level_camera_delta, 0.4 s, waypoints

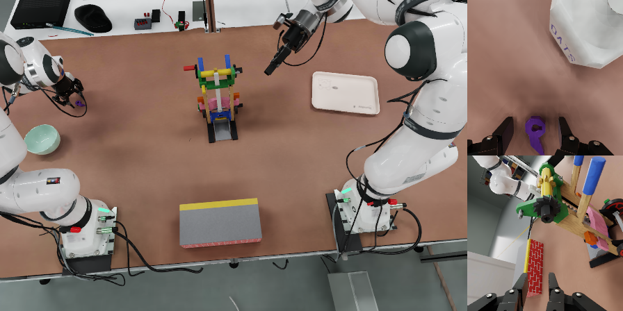R 119 758 689, -62 44 -65, -8 79 61, 29. L -751 1036 765, 0 100 0, 58 0 81, 56. Camera 1050, -1 91 42, 100 1 0

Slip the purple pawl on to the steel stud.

R500500500500500500501 L501499498500500500460
